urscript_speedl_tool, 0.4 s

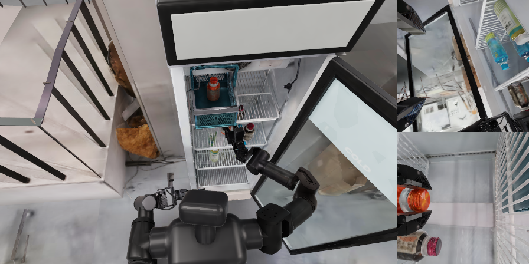R 137 1082 741, -25 9 96, 97 -1 25, 37. L -2 1261 375, 91 32 25, 38 -89 -25, 106. Camera 1480, -2 86 52, 100 3 0

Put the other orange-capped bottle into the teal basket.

speedl(in_tool([0.000, 0.000, -0.001, 0.00, 0.00, 0.00]), a=5) # right
rq_move(204) # right
speedl(in_tool([0.000, 0.000, 0.000, 0.00, 0.00, 0.00]), a=5) # left
rq_move(0) # left
